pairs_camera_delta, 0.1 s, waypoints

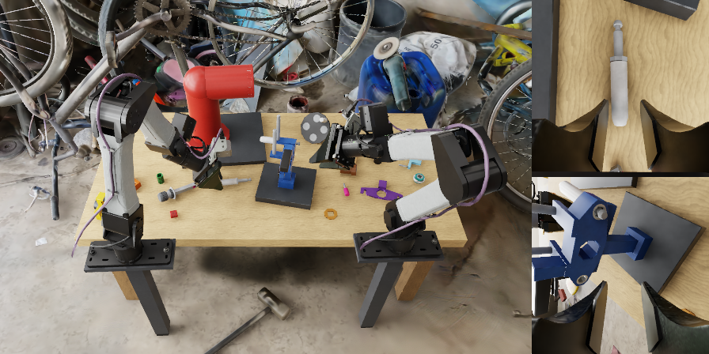R 143 -44 1184, -70 1 71, 68 31 67, 38. L -135 12 1290, 77 35 54, 13 74 -66, 35. Camera 1402, 0 -66 -75

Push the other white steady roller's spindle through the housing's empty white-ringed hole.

R: position x=+0 y=+0 z=+0 rotation rx=+0.8 ry=-0.1 rz=+0.0 | L: position x=-3 y=-1 z=+6 rotation rx=+0.6 ry=-1.8 rz=+0.1 grip=-1
